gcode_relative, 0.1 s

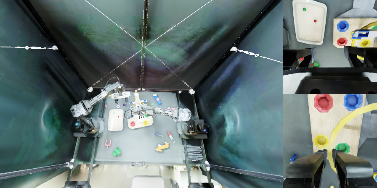R 72 3 190, -1 -1 -100, 98 20 -1, 7. L 158 166 272, -24 -3 -97, 19 -98 -2, 53. Camera -218 19 1240, 44 -2 -90, 1 -100 2

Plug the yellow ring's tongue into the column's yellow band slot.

T1 G91 G1 X0.0 Y0.0 Z0.0 A0.0 B0.0 C0.0 S0.0
T2 G91 G1 X0.0 Y0.0 Z0.0 A0.0 B0.0 C0.0 S53.4
